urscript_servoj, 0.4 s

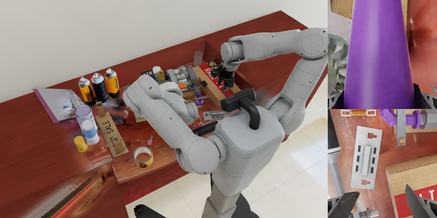R joints -100 68 106 -121 87 34 42, 347 -185 218, 14 -3 -99, 96 -24 14, 50. L joints 146 70 -125 -128 -79 38 35, 432 43 86, 69 -16 -70, -69 14 -71, 54. Camera -363 525 1178, 57 -31 -76, -48 -88 0
servoj([-1.7394, 1.1941, 1.8438, -2.1046, 1.5113, 0.5930, 0.7409]) # right
rq_move(98) # right
servoj([2.5414, 1.2150, -2.1900, -2.2388, -1.3873, 0.6592, 0.6064]) # left
rq_move(88) # left

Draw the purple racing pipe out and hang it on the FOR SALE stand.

rq_move(97) # right
servoj([2.5230, 1.2207, -2.1759, -2.2654, -1.4082, 0.6441, 0.6275]) # left
rq_move(215) # left
